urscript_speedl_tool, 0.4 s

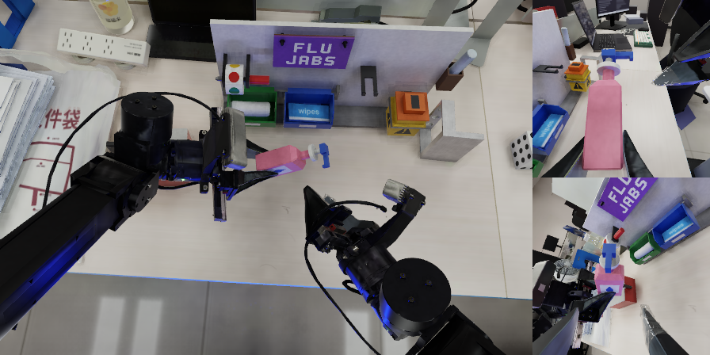R 77 539 148, -47 29 83, 56 83 2, 59. L 9 572 209, 96 28 6, 7 -2 -100, 26. Camera 759, 1 95 31, 100 -1 0

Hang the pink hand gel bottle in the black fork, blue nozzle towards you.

speedl(in_tool([-0.003, -0.001, 0.058, 0.02, -0.01, 0.04]), a=5) # right
rq_move(87) # right
speedl(in_tool([-0.001, -0.001, 0.001, 0.01, 0.00, 0.01]), a=5) # left
rq_move(216) # left
